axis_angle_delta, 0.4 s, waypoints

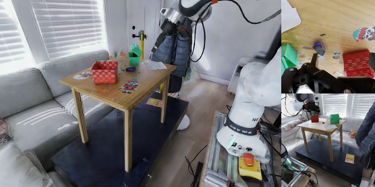R 497 -66 158, 45 19 -87, -31 95 4, 87. Camera 145 670 366, 44 -73 -52, -86 -51 1

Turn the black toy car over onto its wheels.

position: 9.8 0.1 -7.8; rotation: 0.17 -0.67 0.72 18.6
